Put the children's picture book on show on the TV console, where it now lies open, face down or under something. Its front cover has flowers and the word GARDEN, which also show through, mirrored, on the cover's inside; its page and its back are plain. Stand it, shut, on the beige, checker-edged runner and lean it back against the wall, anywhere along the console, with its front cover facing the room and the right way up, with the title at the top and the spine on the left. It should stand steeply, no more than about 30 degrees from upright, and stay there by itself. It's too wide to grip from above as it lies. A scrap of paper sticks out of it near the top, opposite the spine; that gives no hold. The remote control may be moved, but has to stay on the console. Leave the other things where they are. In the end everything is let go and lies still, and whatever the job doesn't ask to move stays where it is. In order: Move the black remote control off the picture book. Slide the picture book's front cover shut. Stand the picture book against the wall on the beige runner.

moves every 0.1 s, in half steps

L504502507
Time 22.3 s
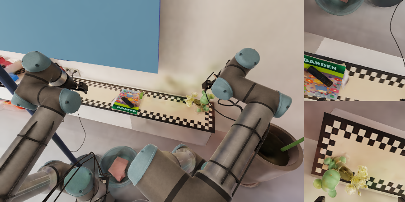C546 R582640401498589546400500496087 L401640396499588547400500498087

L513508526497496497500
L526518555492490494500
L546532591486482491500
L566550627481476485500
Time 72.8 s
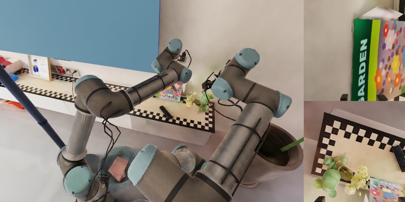C546 R582640401498589546400500496087 L533657482501581559478558421037

hold
hold
hold
hold
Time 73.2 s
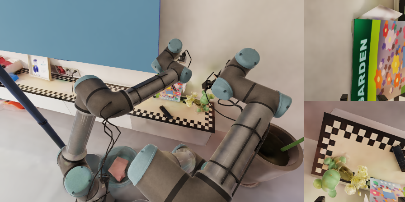C546 R582640401498589546400500496087 L533657482501581559478558421037

hold
hold
hold
hold
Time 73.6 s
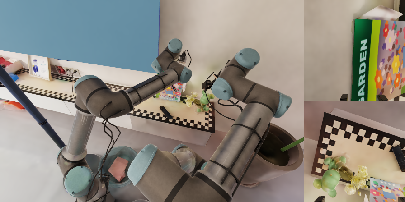C546 R582640401498589546400500496087 L533657482501581559478558421037

hold
hold
hold
hold
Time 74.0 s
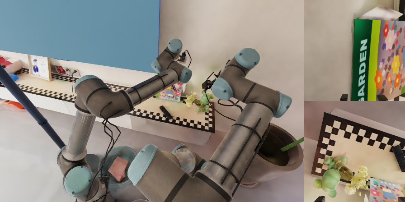C546 R582640401498589546400500496087 L533657482501581559478558421037

done
